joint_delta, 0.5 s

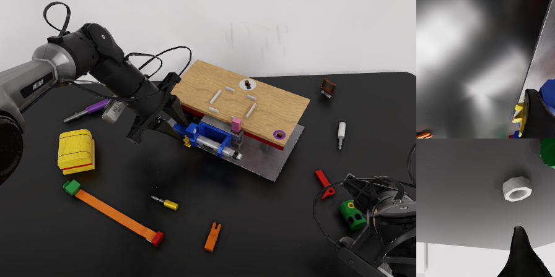R joints 43 84 -29 -68 43 -40, 272 -246 72, 58 -34 -74, 63 76 15, 36. L joints -14 131 -105 -36 68 -51, 436 86 68, -5 -55 -83, 82 -49 28, 21. Camera 14 19 567, 62 2 -78, -1 -100 -3

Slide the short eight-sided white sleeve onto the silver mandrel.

R518563474508554468499 L495503494492511498479
